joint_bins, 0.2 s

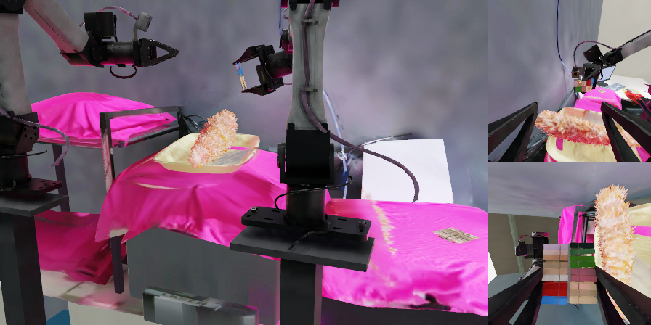R joints 16 103 73 -4 -59 54, 397 -43 532, 17 94 -29, 5 -30 -95, 64. L joints -2 88 48 41 63 -1, 378 143 590, 41 -91 1, -91 -41 0, 88. Camera -684 -475 591, 90 36 -23, 37 -93 0

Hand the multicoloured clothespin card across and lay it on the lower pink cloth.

119 128 133 99 128 101 164 130 126 127 126 130 128 254
